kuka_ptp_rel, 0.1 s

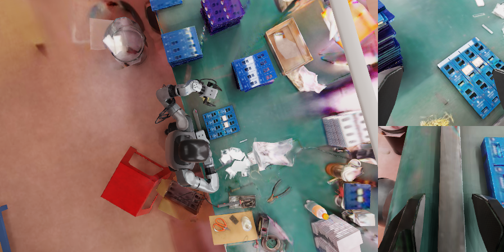R joints -66 -25 87 -28 41 35 7, 67 109 19, -26 74 -62, 94 33 0, 42. L joints 60 58 110 -32 -83 63 -47, 152 283 238, 75 -28 -59, -35 -94 1, 82. Camera 84 116 2019, -4 1 -100, 100 5 -4

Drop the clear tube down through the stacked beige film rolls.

R: PTP_REL {A1 -0.43, A2 -0.29, A3 -0.68, A4 -0.96, A5 0.88, A6 0.82, A7 -0.22}
R: GRIP(42.0)
